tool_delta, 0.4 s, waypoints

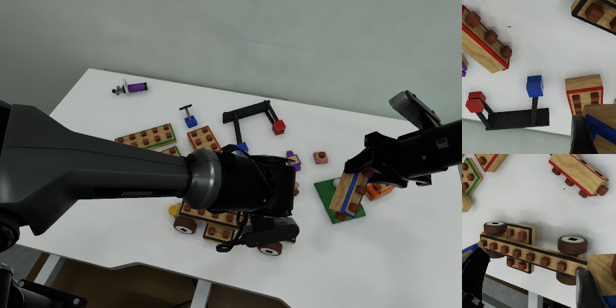R 222 422 261, -53 81 24, 81 57 -15, 31. L 22 467 260, -11 86 50, -98 0 -22, 31. Camera 643, 0 82 57, 100 0 0

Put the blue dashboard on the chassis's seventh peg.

R470538465509503493469 L498515506494508471469
